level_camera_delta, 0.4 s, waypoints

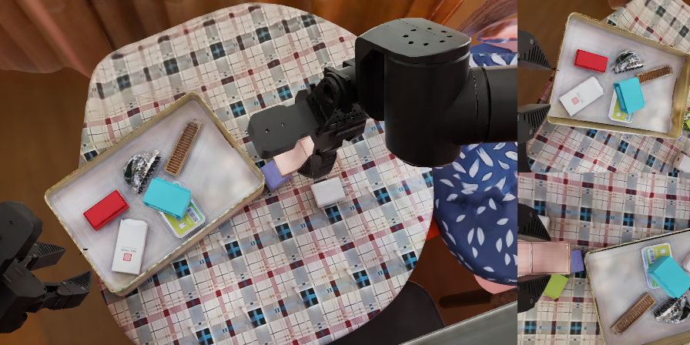R 62 862 254, -19 98 -7, -42 -2 91, 41. L -260 834 81, 22 94 26, 76 0 -65, 44. Camera 970, 0 97 25, 100 0 0

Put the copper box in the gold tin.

R370512502506481493459 L500500500500500500501
